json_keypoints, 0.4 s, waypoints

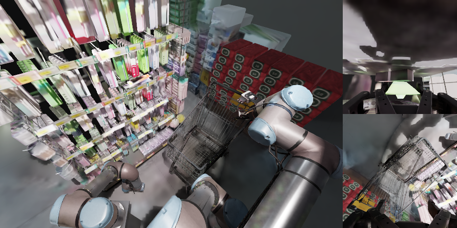R 373 -364 1042, 47 1 -88, 1 100 1, 87. L 514 588 65, 57 72 -40, -78 62 0, 60. Camera -74 3 1575, 66 -2 -75, 0 -100 3
{"right": {"points": [316.2, -365.0, 1148.3, 372.0, -417.9, 1041.7, 373.2, -310.5, 1043.1]}, "left": {"points": [446.2, 501.2, 112.7, 482.8, 612.6, 65.0, 545.8, 562.8, 64.7]}}

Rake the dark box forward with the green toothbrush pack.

{"left": {"points": [469.9, 459.0, 148.1, 500.7, 548.5, 71.6, 535.1, 527.6, 71.7]}}
